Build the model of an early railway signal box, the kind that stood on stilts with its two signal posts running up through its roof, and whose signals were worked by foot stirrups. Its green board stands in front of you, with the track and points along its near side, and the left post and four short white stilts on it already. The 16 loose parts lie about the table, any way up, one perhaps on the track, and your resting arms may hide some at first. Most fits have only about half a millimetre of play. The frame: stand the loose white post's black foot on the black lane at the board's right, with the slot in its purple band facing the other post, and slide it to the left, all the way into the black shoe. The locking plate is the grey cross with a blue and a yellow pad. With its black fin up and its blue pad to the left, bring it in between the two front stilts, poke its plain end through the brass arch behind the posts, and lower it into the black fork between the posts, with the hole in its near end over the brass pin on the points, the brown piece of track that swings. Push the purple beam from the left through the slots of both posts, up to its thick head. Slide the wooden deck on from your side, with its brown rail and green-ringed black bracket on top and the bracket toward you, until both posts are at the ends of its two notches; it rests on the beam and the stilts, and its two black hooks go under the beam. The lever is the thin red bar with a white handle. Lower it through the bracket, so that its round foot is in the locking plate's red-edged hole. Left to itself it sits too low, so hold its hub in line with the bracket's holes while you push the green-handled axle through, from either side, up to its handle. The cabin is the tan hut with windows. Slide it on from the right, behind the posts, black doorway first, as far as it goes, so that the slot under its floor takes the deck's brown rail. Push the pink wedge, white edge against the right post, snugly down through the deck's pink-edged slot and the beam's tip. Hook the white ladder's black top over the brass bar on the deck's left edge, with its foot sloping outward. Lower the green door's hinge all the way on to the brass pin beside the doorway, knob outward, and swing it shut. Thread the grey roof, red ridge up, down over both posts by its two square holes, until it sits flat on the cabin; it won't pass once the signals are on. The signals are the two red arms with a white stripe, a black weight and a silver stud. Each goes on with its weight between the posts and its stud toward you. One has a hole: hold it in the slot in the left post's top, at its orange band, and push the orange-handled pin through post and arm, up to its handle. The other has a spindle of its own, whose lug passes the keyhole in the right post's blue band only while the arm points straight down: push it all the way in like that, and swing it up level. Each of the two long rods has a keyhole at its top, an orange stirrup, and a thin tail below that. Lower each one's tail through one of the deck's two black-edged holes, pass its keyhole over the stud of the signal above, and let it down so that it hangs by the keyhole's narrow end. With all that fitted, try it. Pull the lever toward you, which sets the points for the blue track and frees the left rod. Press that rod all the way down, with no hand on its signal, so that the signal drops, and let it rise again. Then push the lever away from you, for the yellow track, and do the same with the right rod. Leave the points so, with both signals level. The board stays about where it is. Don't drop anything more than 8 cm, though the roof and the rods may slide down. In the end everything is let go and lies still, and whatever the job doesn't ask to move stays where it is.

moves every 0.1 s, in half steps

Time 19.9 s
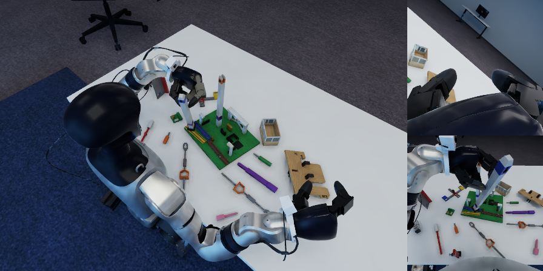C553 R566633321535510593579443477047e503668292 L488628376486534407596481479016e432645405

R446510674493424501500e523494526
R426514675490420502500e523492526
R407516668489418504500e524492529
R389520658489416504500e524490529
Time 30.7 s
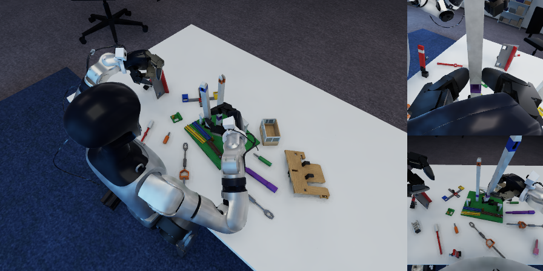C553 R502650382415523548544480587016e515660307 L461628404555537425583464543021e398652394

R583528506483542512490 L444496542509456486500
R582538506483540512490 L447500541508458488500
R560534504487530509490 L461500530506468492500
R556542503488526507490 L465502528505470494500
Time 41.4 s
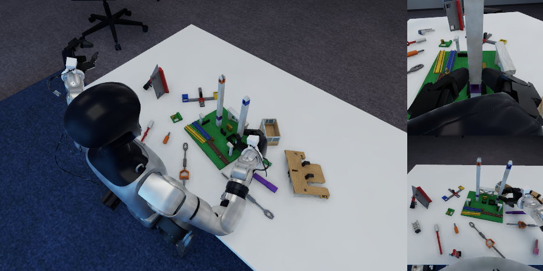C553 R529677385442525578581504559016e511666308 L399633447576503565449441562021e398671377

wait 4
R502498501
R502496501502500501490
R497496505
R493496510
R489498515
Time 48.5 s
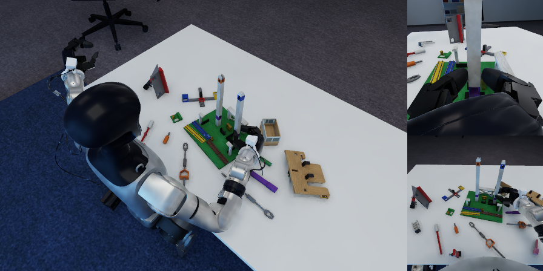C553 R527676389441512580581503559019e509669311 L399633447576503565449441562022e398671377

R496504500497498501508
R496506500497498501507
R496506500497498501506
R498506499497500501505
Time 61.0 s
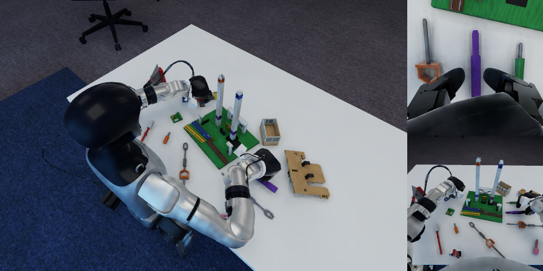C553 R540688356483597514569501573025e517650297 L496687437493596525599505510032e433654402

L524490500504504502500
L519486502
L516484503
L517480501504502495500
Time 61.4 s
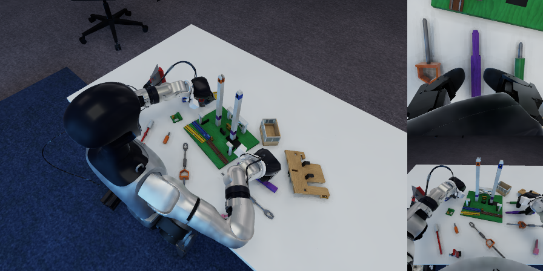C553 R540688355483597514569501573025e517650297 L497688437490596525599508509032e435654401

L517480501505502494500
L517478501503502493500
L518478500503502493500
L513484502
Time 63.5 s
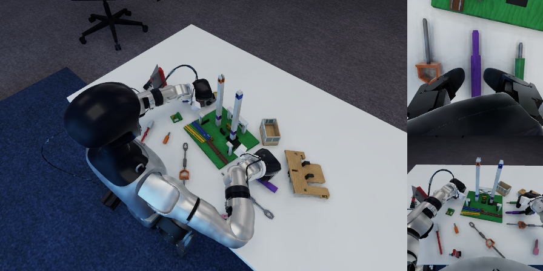C553 R540688355483597514569501573025e517650297 L499692439493596528599504510032e439654400

hold
L499504497
hold
hold
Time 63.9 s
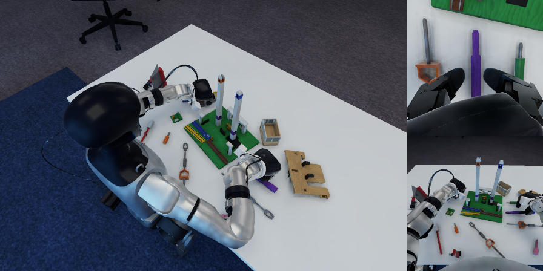C553 R540688355483597514569501573025e517650297 L499692439493596528599504510032e439654400

hold
hold
L501502498500500500466
L501502498500500500466
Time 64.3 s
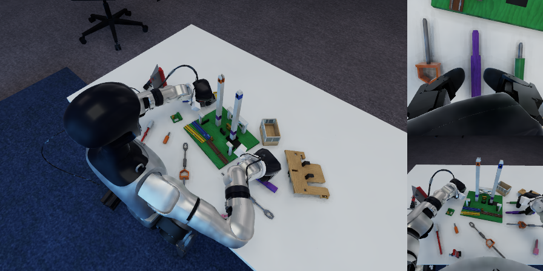C553 R540688355483597514569501573025e517650297 L499692439493596528599504509021e439654400

L500502500500500500479
L500502500500500500486
L500502500500500500486
L500500500498500499486
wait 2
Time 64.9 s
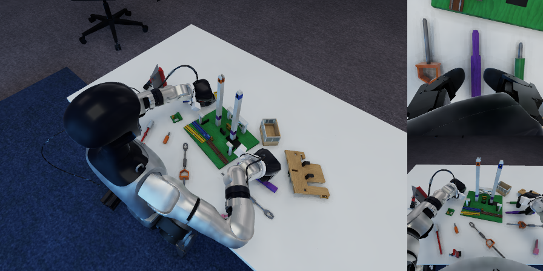C553 R540688355483597514569501573025e517650297 L499692439493596529600504509018e439654400

hold
hold
L498480499
L498460499
L501444498
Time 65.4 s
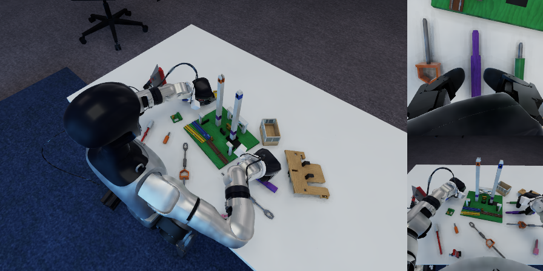C553 R540688355483597514569501573025e517650297 L498690439492596528599506509018e438654401

L503438499
L505452503
L505472503
L504486502
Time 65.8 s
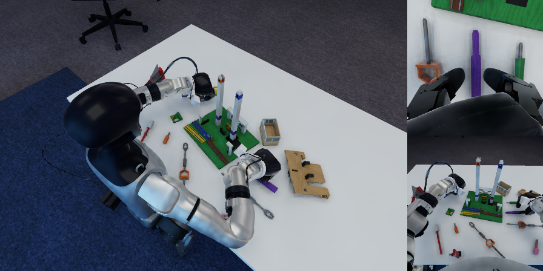C553 R540688355483597514569501573025e517650297 L498684439492596528599506509018e437652402

L504488502
L504488502
L503488504
L504490502
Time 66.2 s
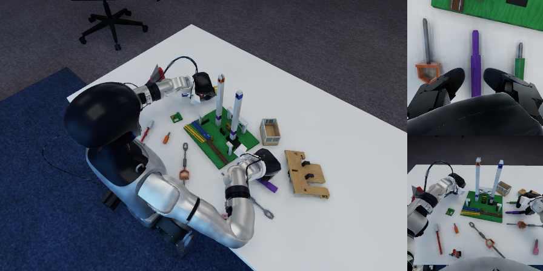C553 R540688355483597514569501573025e517650297 L499683439493596528599505509018e437652402

L502492501
L499496502
hold
hold
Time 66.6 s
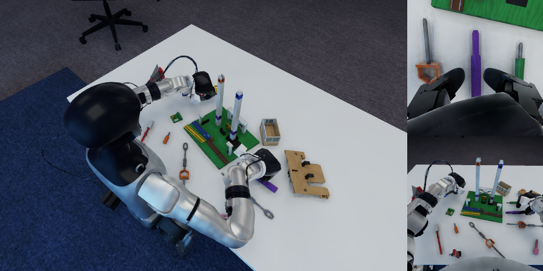C553 R540688355483597514569501573025e517650297 L499683439493596528599505509018e436651402

hold
L485488490501514503490
L471478477499530506490
L472474460498542508490
L481480447495546511490
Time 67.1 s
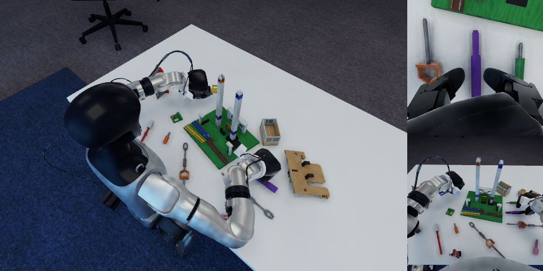C553 R540688355483597514569501573026e517650297 L495678436495595530599508493018e431649404

L477480447493546510490
L469478450494544508490
L472476438495542506490
L479476423495542506490
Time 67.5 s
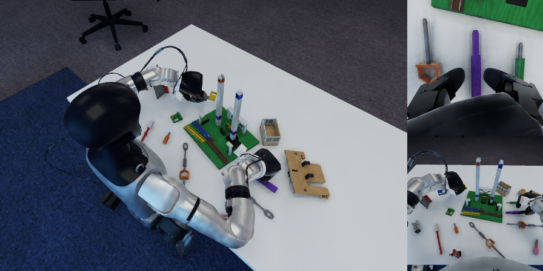C553 R540688355483597514569501573026e517650297 L490674426497596529594513468018e425646405

L488486437494530504490
L485486444493532501490
L479486446493536501490
L472482433490540498490
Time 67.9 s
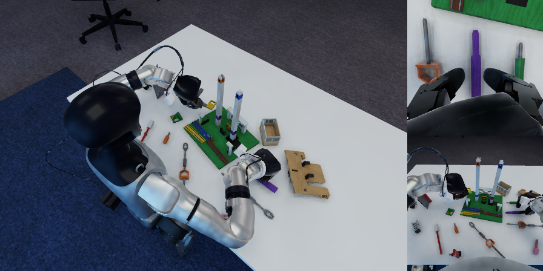C553 R540688355483597514569501573026e517650297 L487671416501596527585514449018e422644405

L472480424486542493490
L487488416486538493490
L504498413489534495490
L510504418491528496490
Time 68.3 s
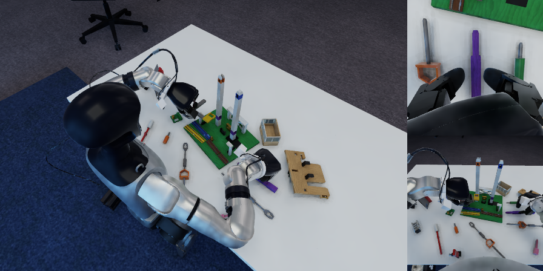C553 R540688355483597514569501573026e517650297 L485668402510597521571508430018e420645405

L518516425492520498490
L525526425493518501490
L528534427494516504490
L526538441496514505490
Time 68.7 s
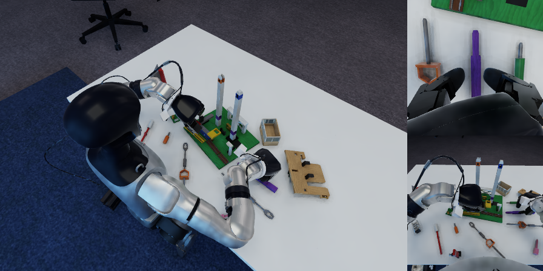C553 R540688355483597514569501573026e517650297 L490671388513598516562504422018e425649404

L525538452496510505490
L523536462498508504490
L513528477
L514526493498502504490
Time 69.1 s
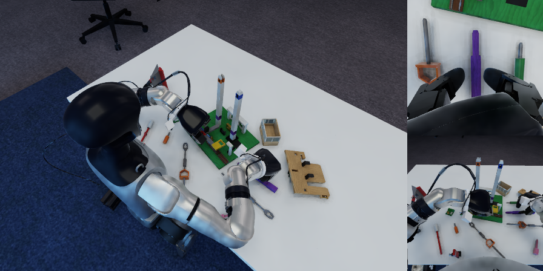C553 R540688355483597514569501573026e517650297 L493675382513598514558504418018e430653403

L517524501
L518524504
L513520504
L513516506
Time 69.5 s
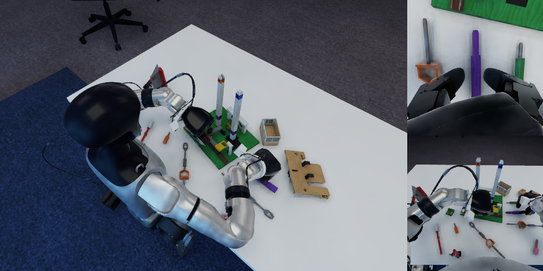C553 R540688355483597514569501573026e517650297 L496678383512598514558504418018e432653402

L511514505
L511514505
L511514505
L509512504
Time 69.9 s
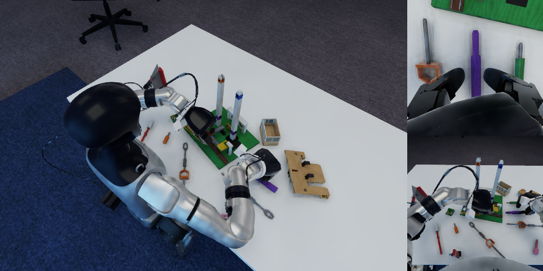C553 R540688355483597514569501573026e517650297 L498679384512598514558504419018e434653402

L504510500
L502508496
L500504496
L500504496
L500504496
L500504496
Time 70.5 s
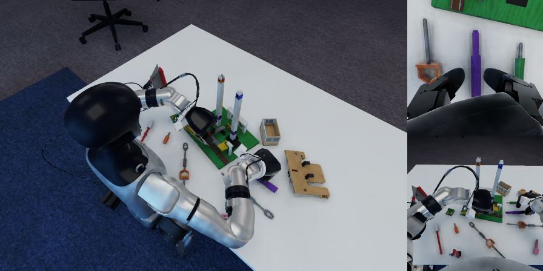C553 R540688355483597514569501573026e517650297 L499680384512598514558504418018e435653402

L499504497
L498504499
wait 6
L505504503499502502490
L510506507
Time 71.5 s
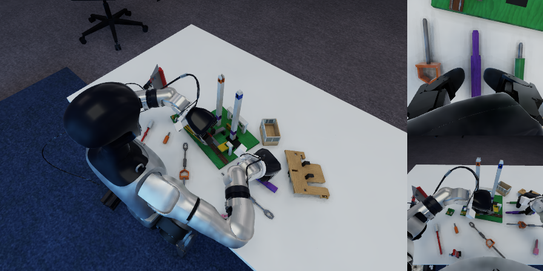C553 R540688355483597514569501573026e517650297 L499681384511599513557504418018e435653402

L510506507
L510504507499500502490
L510502507
L512502508499500502490
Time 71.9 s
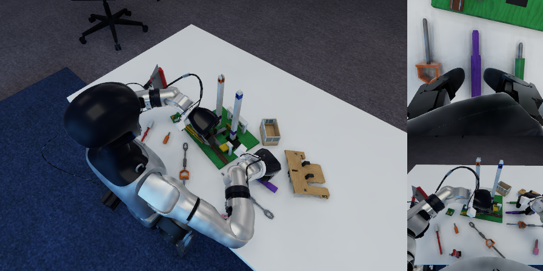C553 R540688355483597514569501573026e517650297 L501682385510599511557504418018e438653401

L510504507499502502490
L508502506
L503498504
hold
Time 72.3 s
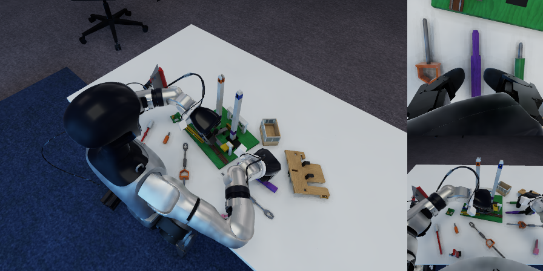C553 R540688355483597514569501573026e517650297 L502683386509599511557504418018e439652401

hold
L502496501
L502496501
hold
hold
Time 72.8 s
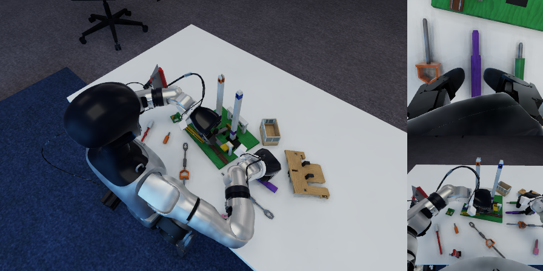C553 R540688355483597514569501573026e517650297 L502683386509599511556504417018e439652401

hold
hold
hold
hold
L502498501503498499490
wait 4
L503502504
L506502505
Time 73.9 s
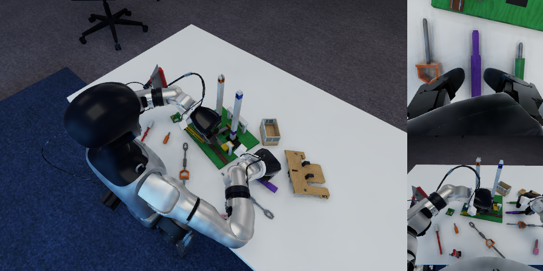C553 R540688355483597514569501573026e517650297 L502683386510599512557505418018e440652401

L509504509
L512504508
L511506510
L511506510
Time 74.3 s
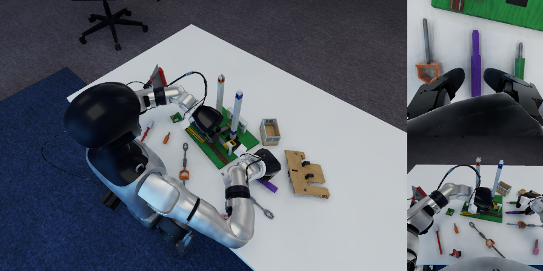C553 R540688355483597514569501573026e517650297 L504683388510599512557504418018e442651401

L506504505
L501504503
hold
hold
L505504504
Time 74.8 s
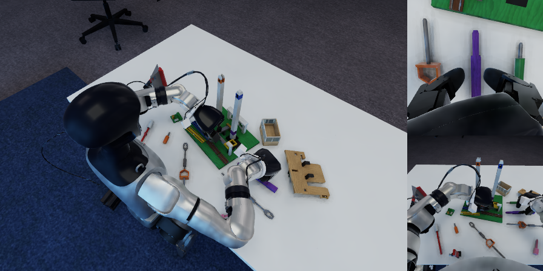C553 R540688355483597514569501573026e517650297 L505683388510599512557504418018e443650400

L508504506
L511506510
L511506510
L509508509504500500490
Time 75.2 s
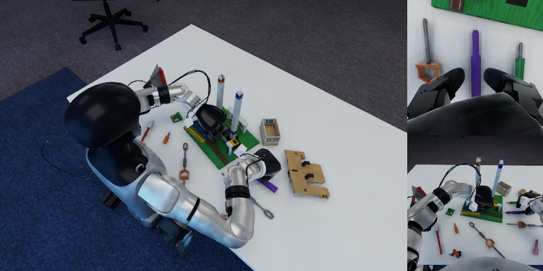C553 R540688355483597514569501573026e517650297 L507683390510599512557504418018e445649400

L507510508506500496490
L505512504509500491490
L502516501511498485490
L498518499512498484490
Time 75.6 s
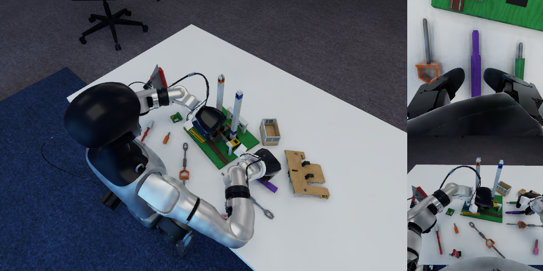C553 R540688355483597514569501573026e517650297 L507686390516597517557505418018e443651400

L499516502515500483490
L501508503510500489490
L501504503504500495490
hold
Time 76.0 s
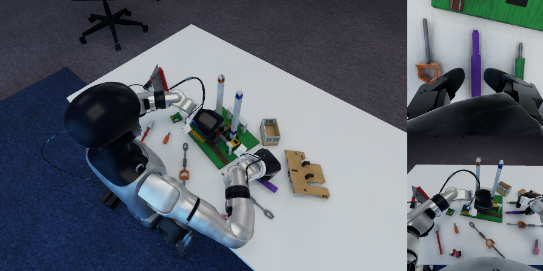C553 R540688355483597514569501573026e517650297 L507687390522595522557506418018e441653400

hold
L500502500500498500516
L500502500500498500516
L500502500500498500512
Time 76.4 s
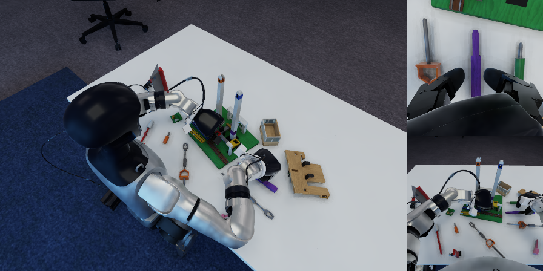C553 R540688355483597514569501573026e517650297 L508687390522595522558505419021e441653400

L500502500500500500508
L498502499500500500507
L500500500500500500506
L500500500500500500505
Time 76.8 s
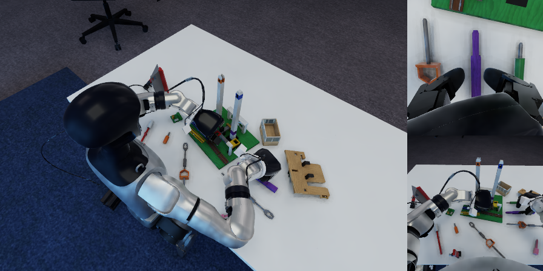C553 R540688355483597514569501573026e517651297 L507687390522595522558505419023e441653400

L500498500500500500505
L500500500500500500505
L500500500500500500505
L500500500500500500505
R498512504 L500500500500500500505
R497522505 L500500500500500500505
R498526504503500499500 L500500500500500500505
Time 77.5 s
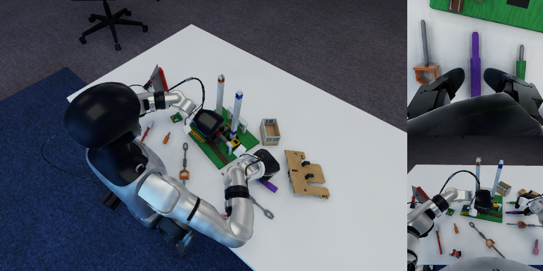C553 R539690356483597515569501573026e517652297 L507687390522595522558506419024e441653400

R499524502 L500500500500500500505
R498518504 L500500500500500500505
R499514506
R498518504
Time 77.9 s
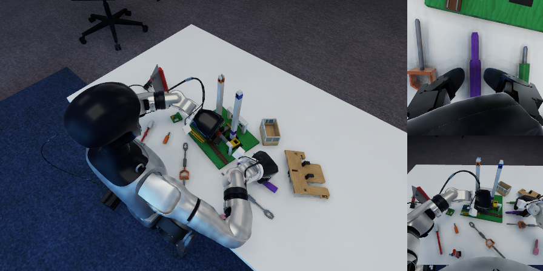C553 R539693357483597516569500573026e516654298 L507687390522595522558506419024e441653400

R496520503
R497516501
R499510502
R500504500
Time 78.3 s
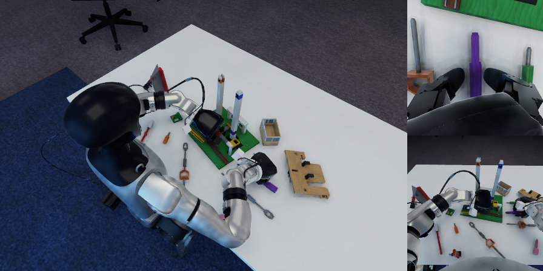C553 R538695357483597516569500573026e516655298 L507687390522595522558506419024e441653400

hold
hold
hold
R499502502498500499472
R499502502498500499472
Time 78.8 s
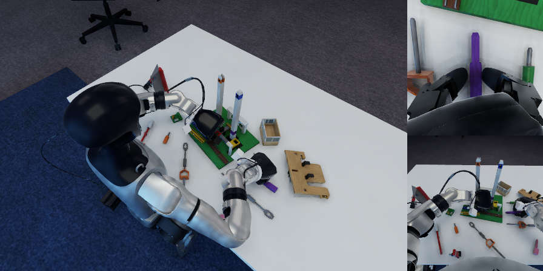C553 R538695357483597515569500573017e516655298 L507687390522595522558506419024e441653400

R500500500500500500483
R500500500500500500489
R500500500500500500489
R500500500500500500489
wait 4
R500480500
R500460500
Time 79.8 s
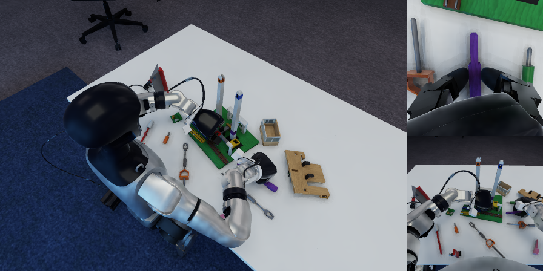C553 R538694357484598515569501573015e516654298 L507687390522595522558506419024e441653400

R499444502
R497440501
R497462501
R497482501
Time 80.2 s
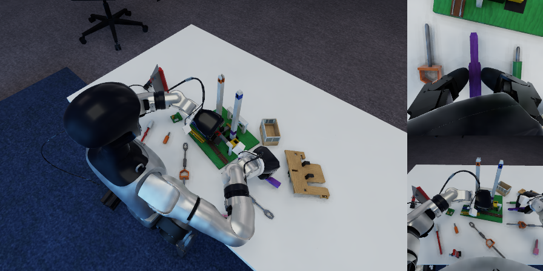C553 R538686357484598515568501573015e518650298 L507687390522595522558506419024e441653400

R499494502
R499494502
R501494503
R501494503
R501496503
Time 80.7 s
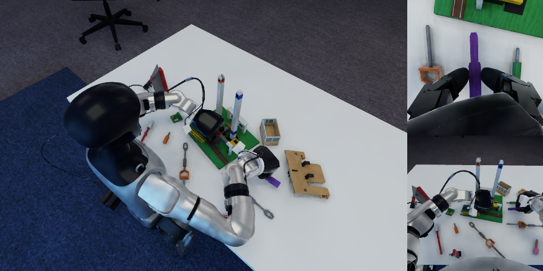C553 R538686357483597515568500573015e518650298 L507687390522595522558506419024e441653400

hold
hold
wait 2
L497486496500500500507
L493472492499498502507
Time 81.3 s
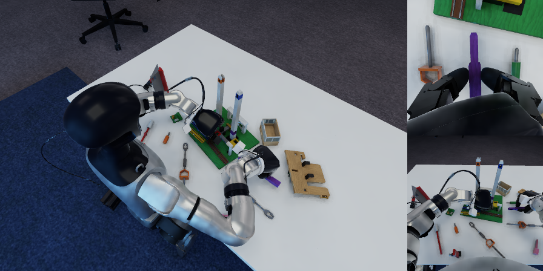C553 R538685357483597515569500573015e518650298 L507686390521595523558507419025e440653400

L492458474490494506507
L492450461482488509506
L496460454473482514505
L497470450467478518505
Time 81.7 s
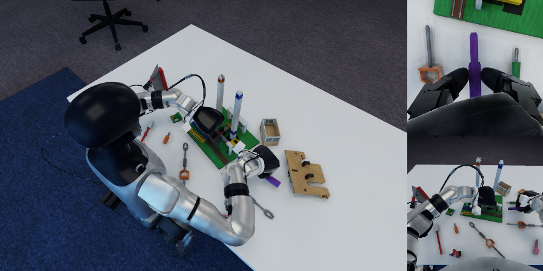C553 R538685357483597515569500573015e518650298 L506680385513598516565504424026e440654400

L498480457466478521505
L497482465464480520505
L493482472462482520505
L491484478461482521505
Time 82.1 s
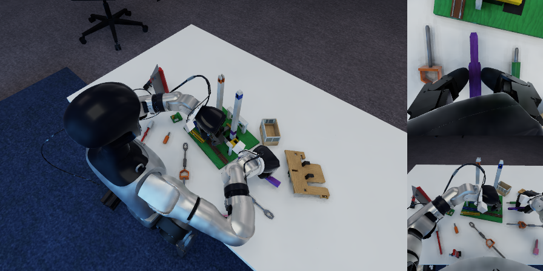C553 R538685357483597515569500573015e518650297 L506677380499600496574498433026e441656399

R483482503509490509490 L488482483459484520505
R468464507518480518490 L488480488458486518505
R456450512526472524490 L483480494458486518505
R453444515528470525490 L481480498458486518505
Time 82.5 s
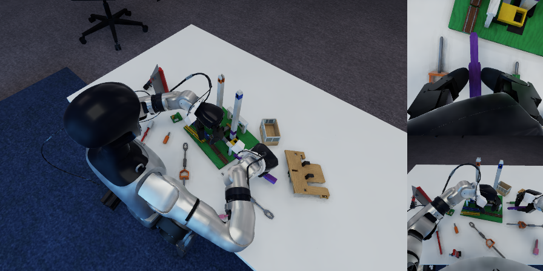C553 R533680358471593522561499580015e516648294 L503674379489595472581492441027e440657398

R453444515528470525490 L476480504457488515500
R453444515528470525490 L472478509456490514500
R454448513528470525490 L469478514456490512500
R455450512527470526490 L470476517455488510500
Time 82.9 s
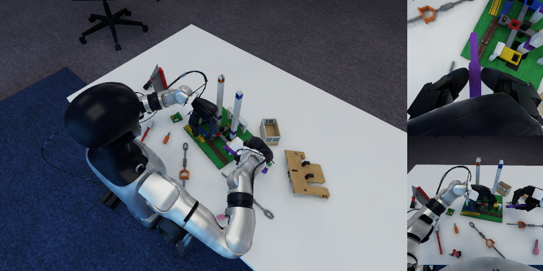C553 R525671361453583530546494589015e515648291 L498671382484584448586486451027e437658399

R457454511527472526490 L475478524455486510500
R456456512527472526490 L479478530456484508500
R455460510527472526490 L488480539458482509500
R455464510527472526490 L495480544460480510500
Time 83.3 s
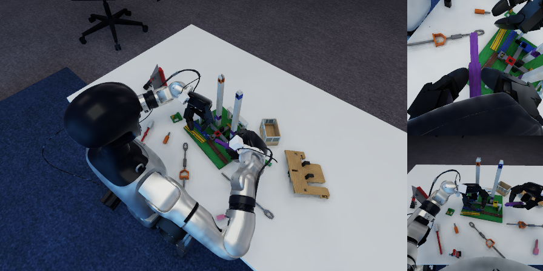C553 R517664363436570533532484593015e514651291 L495669388486567427591480465027e434659399

R456470508526472528490 L502482547460480510500
R455472510526472528490 L508482548460480510500
R456476508526472528490 L508488530473488505500
R455478507527470526490 L503494512488494503500
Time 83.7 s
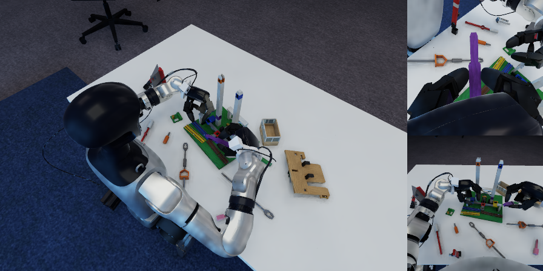C553 R509659365421553531520473594015e513656293 L496667396492551415596480479027e436658399

R455480507527470526490 L500496500
R454484509525470527490 L502494496
R454486509525470527490 L502496496
R454488509526470528490 L501496498
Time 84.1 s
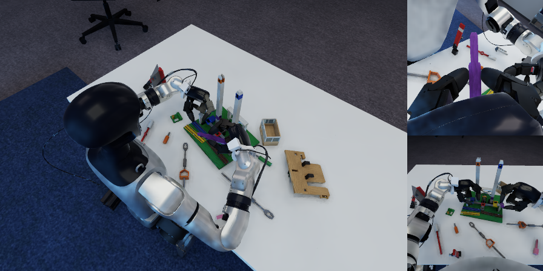C553 R501656368409535524509460591015e511662298 L496667396492550414596480480027e436658399

R452492508526470528490
R452494508527470526490
R468496502516480517490
R472496502515482516490
